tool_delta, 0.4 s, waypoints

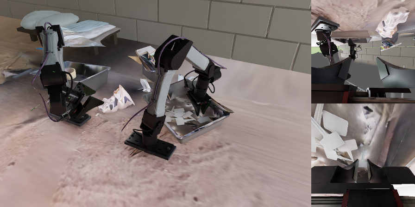R 214 737 1027, -10 98 17, 89 1 46, 28. L -261 593 934, 60 68 42, -52 -6 85, 87. Camera 790, 0 56 83, 100 1 0

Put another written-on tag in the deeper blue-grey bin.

R518483468502499494501
